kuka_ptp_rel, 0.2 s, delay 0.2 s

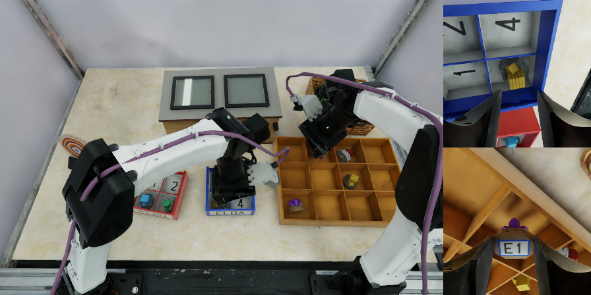R joints 4 108 80 -51 -8 -35, 366 -279 55, 17 16 -97, 63 -78 -2, 42. L joints -50 121 99 -70 14 37, 218 6 69, -21 -13 -97, -98 -3 22, 40. Camera -5 -5 709, 50 2 -87, 0 -100 -2

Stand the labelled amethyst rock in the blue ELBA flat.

R: PTP_REL {A1 -0.09, A2 0.43, A3 0.32, A4 -0.07, A5 -0.02, A6 -0.10}
R: GRIP(31.0)
L: PTP_REL {A1 0.01, A2 0.23, A3 0.16, A4 -0.22, A5 -0.15, A6 0.00}
L: GRIP(40.1)
